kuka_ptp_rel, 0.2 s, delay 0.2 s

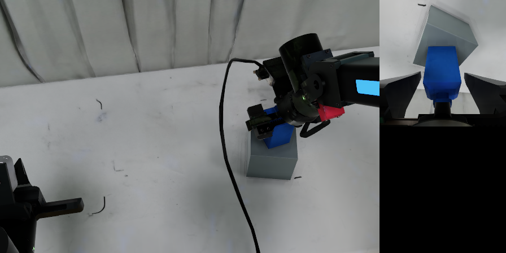R joints 12 106 65 -23 -1 0, 412 -166 129, 41 10 -90, -20 98 1, 71. L joints 1 36 3 27 0 0, 285 257 268, 100 2 -10, -2 100 0, 0. Camera -63 70 783, 60 -9 -80, -14 -99 0

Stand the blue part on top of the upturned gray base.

R: PTP_REL {A1 -0.09, A2 -3.06, A3 -0.15, A4 -2.95, A5 -0.07, A6 -0.09}
R: GRIP(71.5)
